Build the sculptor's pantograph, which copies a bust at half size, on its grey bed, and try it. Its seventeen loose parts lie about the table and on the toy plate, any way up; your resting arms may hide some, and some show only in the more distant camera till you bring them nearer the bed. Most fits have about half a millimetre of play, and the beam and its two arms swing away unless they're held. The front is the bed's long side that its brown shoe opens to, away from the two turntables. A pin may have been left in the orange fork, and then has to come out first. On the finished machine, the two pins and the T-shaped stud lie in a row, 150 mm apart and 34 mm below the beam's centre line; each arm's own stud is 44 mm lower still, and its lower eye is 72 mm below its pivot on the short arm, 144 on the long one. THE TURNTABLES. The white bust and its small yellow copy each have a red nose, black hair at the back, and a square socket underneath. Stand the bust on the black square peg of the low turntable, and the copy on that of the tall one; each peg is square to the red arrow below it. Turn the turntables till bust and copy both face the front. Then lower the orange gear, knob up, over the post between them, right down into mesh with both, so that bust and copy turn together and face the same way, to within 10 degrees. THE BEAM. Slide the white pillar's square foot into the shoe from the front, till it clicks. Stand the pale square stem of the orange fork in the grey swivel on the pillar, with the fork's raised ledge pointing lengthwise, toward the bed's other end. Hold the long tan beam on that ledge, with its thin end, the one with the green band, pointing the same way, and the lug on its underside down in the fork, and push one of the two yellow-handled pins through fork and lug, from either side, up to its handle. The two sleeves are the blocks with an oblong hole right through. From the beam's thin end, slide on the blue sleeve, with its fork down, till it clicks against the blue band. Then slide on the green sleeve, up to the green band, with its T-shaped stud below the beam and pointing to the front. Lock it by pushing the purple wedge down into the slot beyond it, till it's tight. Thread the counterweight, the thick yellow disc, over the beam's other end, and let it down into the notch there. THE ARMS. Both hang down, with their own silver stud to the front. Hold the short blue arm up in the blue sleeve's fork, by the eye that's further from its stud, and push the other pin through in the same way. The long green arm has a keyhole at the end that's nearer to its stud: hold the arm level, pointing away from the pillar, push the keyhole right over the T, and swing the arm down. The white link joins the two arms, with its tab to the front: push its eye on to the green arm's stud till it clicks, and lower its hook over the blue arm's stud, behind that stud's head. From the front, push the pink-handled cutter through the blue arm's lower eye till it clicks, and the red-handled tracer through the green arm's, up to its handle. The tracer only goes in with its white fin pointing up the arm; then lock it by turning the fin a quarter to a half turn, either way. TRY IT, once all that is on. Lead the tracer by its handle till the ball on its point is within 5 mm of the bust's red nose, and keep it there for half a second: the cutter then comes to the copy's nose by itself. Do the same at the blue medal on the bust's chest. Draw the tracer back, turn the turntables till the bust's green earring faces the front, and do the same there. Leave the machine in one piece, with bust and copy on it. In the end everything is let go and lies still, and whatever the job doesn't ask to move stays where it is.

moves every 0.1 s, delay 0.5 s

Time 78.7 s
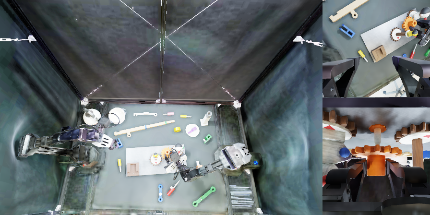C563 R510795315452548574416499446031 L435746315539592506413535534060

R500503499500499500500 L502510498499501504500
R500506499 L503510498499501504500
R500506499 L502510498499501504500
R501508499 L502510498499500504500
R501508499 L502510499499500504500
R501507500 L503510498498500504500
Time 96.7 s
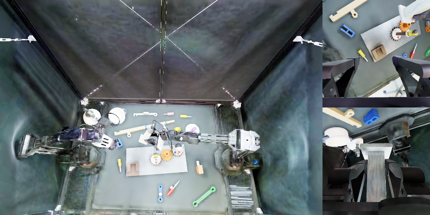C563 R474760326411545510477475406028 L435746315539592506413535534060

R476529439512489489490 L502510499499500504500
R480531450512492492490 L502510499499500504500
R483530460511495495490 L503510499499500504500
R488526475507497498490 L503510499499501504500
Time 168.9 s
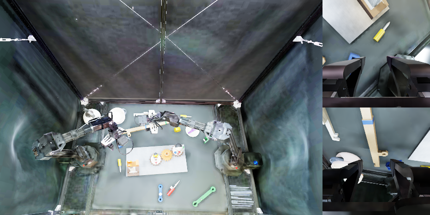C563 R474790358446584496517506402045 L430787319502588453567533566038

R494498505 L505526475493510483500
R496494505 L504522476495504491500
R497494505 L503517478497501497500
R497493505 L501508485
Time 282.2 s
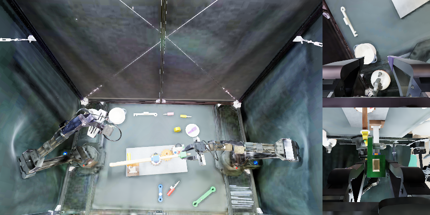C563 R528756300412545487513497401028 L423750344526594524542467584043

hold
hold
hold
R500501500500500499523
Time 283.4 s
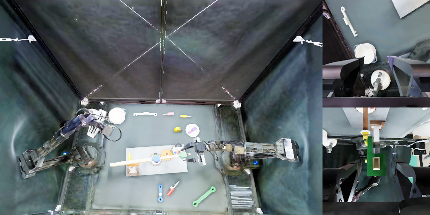C563 R528756300412545487513498401050 L423750344526594524542467584043

R510491501
R510489503
R514485505
R517481507
R521478510499503500500
R522478513497504499500
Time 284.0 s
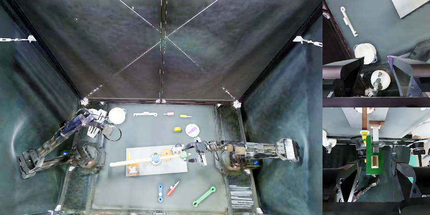C563 R530755299412545486514497401050 L423750344526594524542467584043

R518489526488513492500
R513502538479521485500
R509513546472527482492
R507520550469530480492
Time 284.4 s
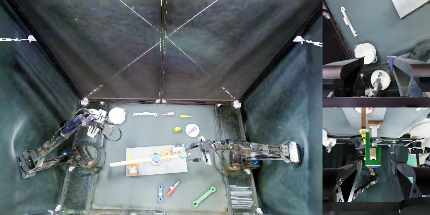C563 R535752300412546486514497401050 L423750344526594524542467584043

R507523551467532481495
R508525551467532482500
R511525549467532484500
R513525548466533485500
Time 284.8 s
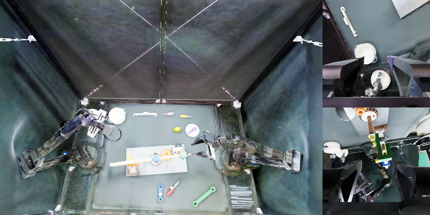C563 R542751311418556493491474404047 L423750344526594524542467584043

R516524547466534487500
R518524546467534487500
R521525544467534488500
R524525542467534489500
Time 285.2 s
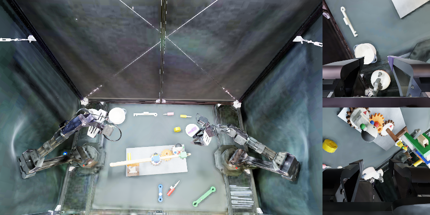C563 R545761329431572496447445435042 L423750344526594524542467584043

R527525539467534490500
R528526537467534490500
R529527534466534490500
R530528531466534491500
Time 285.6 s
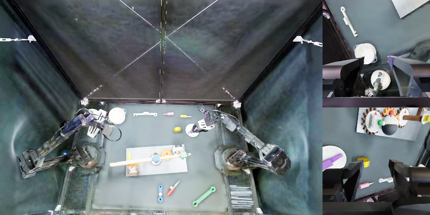C563 R551773344441580489420440490042 L423750344526594524542467584043

R529530527467533492500
R526531522468531494500
R514531514475525495500
R504533505481519497500
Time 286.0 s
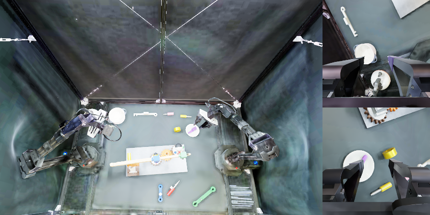C563 R560783355445581480420456541042 L423750344526594524542467584043

R495525499490510498500
R492519494495505499500
R493508494
R497502495
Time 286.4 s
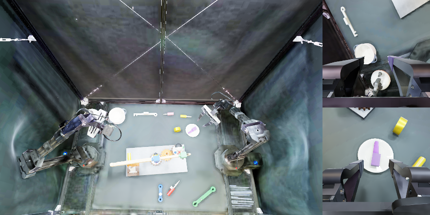C563 R569795363443576469443490581042 L423750344526594524542467584043

R500499496
R501498498
R501498497
R501498497
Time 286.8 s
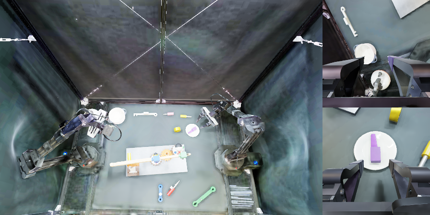C563 R567805363441574467453502588042 L423750344526594524542467584043

R501498497
R501498497
R502498497
R501497497
R501498497
R501497498
R501498497
R501498497
R501497497
R501497498
R501497497
R501498497
R501497498
R501498497
R501498498
R501498498
R501497497
R501497497
R501497497
R496504494
R493510491
R494508492
R494507492
R494507492
R493507492
R496504494
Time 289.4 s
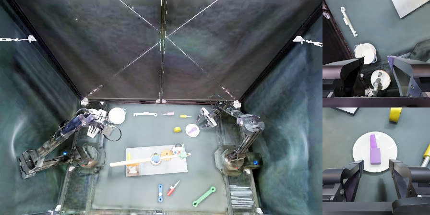C563 R566806363441574467454502589042 L423750344526594524542467584043

R497502495
R497502494
R496504494
R496504493
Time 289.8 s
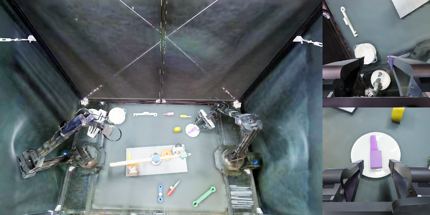C563 R564810361441574467454502589042 L423750344526594524542467584043

R497502494
R499500496
R501498496
R501498496499499501460
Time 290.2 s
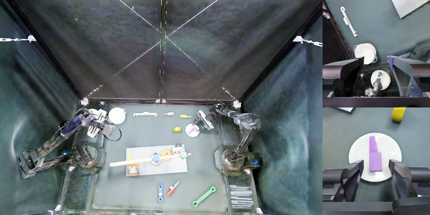C563 R562812360441574468454502589042 L423750344526594524542467584043

R501498496499499501460
R501498497499499500473
R502498496499500500480
R502498497500500500480
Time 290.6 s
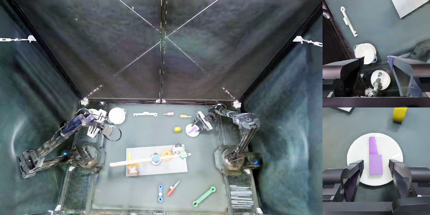C563 R561813359441574468454502589042 L423750344526594524542467584043

R502498497500500500480
R502498498
R501498499
R501498500
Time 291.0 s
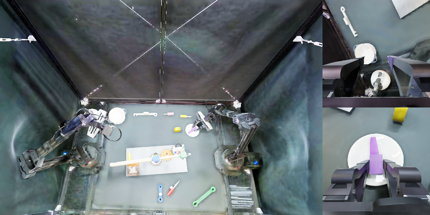C563 R561813359440573467454502589021 L423750344526594524542467584043

R502499498
R502498499
R502499499
R502499498
R501498499
R501498499
R501498499
R502499499
R501498499
R501498499
R502499499
R502498499
R502499499
R502498499
R502498498
R502498499
R501498499
R502499499
R501498499
R502487498
R502475499
R500461499502497501490
R498452501504496502490
R489445497511484508490
R480440494518472514490
R474441489522463519490
R474444486523460520490
R475448483523460521490
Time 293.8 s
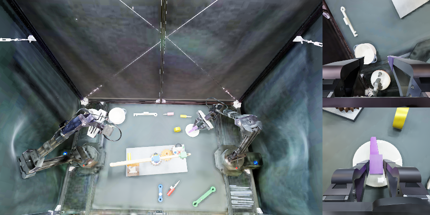C563 R561806359441573466453503588021 L423750344526594524542467584043

R476450482523460522490
R478451480522460523490
R480452478522460523490
R481453476521461524490
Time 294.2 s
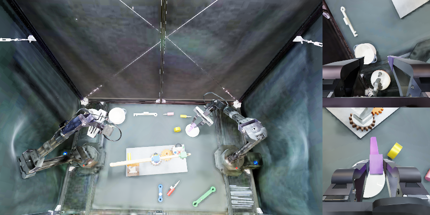C563 R553788357441570460428477566021 L423750344526594524542467584043

R483454474521461525490
R485455472519460526490
R487456471519460527490
R490456470518460528490
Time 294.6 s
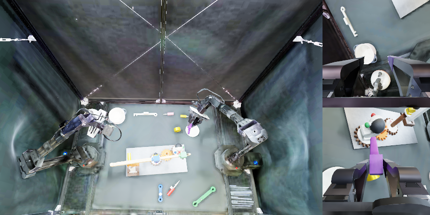C563 R544773350446567449418445514021 L423750344526594524542467584043

R492457469517461528490
R495458468516461528490
R496459467515460529490
R499460467514460529490
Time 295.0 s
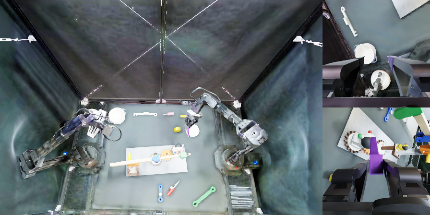C563 R537760341455565439443426463021 L423750344526594524542467584043

R501460466513460530490
R504463466512460530490
R506464466511460530490
R508466466509459530490
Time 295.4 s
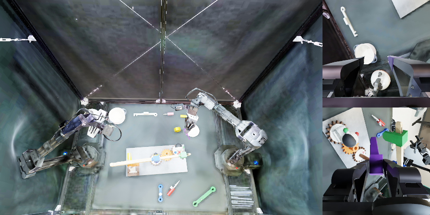C563 R533747328468565431503428431021 L423750344526594524542467584043

R510468467508459530490
R512472468507460529490
R513475469506460528490
R514481472504463525490
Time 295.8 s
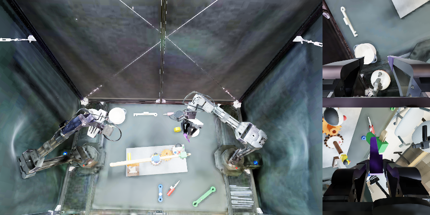C563 R534737317481566427561449439021 L423750344526594524542467584043

R515488476503467522490
R512502484502478514490
R510514490502486508490
R507518495501493503490
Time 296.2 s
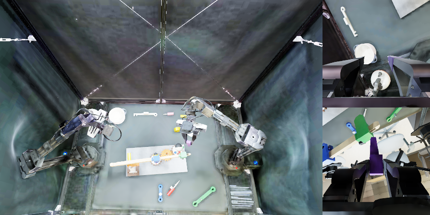C563 R536729306496568427596482478021 L423750344526594524542467584043

R505518497
R504509498
R505501498
R506497498
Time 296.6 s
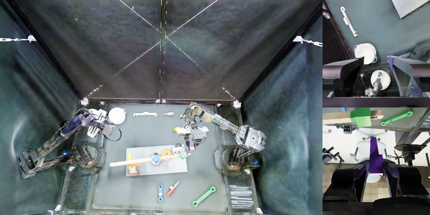C563 R539729300506569428600501508021 L423750344526594524542467584043

R506496498
R505495498
R505495498
R505495498
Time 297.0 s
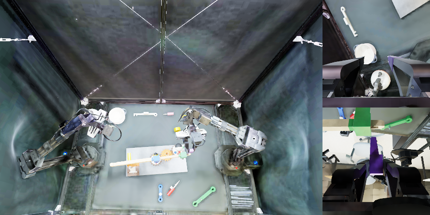C563 R539736299508570429599502512021 L423750344526594524542467584043

R505495498
R505495498
R505495498
R505495498
R505495498
R505495498
R504496499
R503498499
R502499500
hold
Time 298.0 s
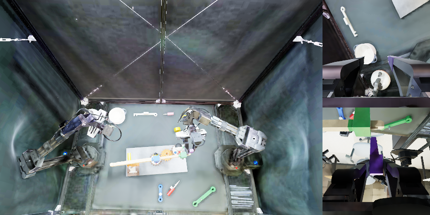C563 R540736299508570429599502512021 L423750344526594524542467584043

hold
hold
hold
hold
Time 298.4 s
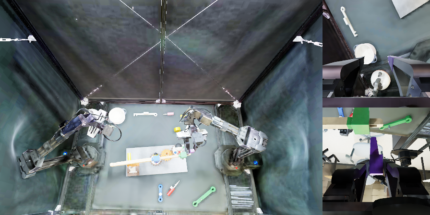C563 R541735299507570429599502513021 L423750344526594524542467584043

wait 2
R499501501
R499503501
R498504502
R498505502
R498506502
R498506502
R498506502
R498507502
R498507501
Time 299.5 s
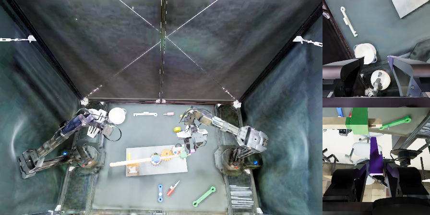C563 R541736299508570429599502513021 L423750344526594524542467584043

R498507501
R498507501
R498507502
R499504501
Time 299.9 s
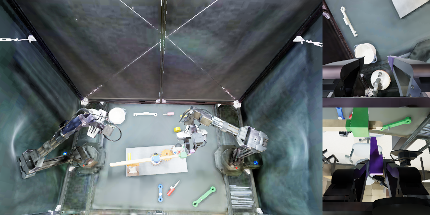C563 R541737299508570429599503513021 L423750344526594524542467584043

R499503501
R499502501
R498502501
R499501502
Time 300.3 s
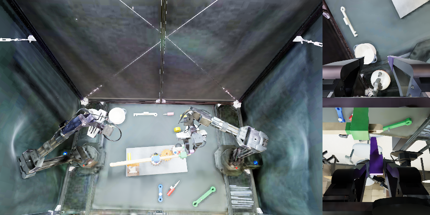C563 R540739299507570429599503513021 L423750344526594524542467584043

R499502502
R498502501
R498502501
R498502501
R499502501
R499502501
R499502502
R498501502
hold
R499501501
R498502501
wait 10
R500501501500500500505
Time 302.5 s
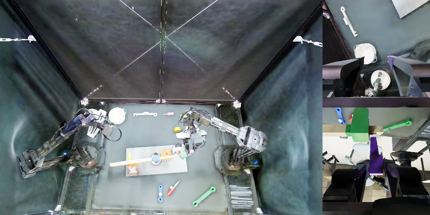C563 R540740299507570429599502513021 L423750344526594524542467584043

R499503502
R500504501
R500505501
R500505500
R501506501
R501506501
R501506500
